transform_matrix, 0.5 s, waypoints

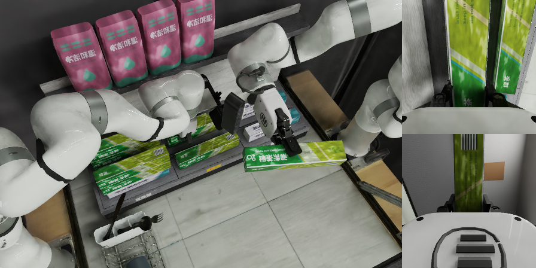R -88 -120 409, -98 4 -17, -17 8 98, 39. L 205 49 174, 18 7 -98, -98 -4 -18, 35. Camera -322 210 1070, 47 -21 -86, -40 -92 1
right matrix: -0.050 -0.169 -0.984 -0.088 -0.996 0.080 0.037 -0.120 0.072 0.982 -0.173 0.409; gripper: 0.039
left matrix: 0.052 -0.983 0.176 0.205 -0.997 -0.040 0.067 0.049 -0.059 -0.179 -0.982 0.174; gripper: 0.035

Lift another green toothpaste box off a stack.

right matrix: -0.113 -0.331 -0.937 -0.089 -0.986 0.154 0.064 -0.126 0.123 0.931 -0.344 0.410; gripper: 0.026
left matrix: 0.051 -0.983 0.175 0.200 -0.997 -0.040 0.067 0.049 -0.059 -0.178 -0.982 0.176; gripper: 0.026
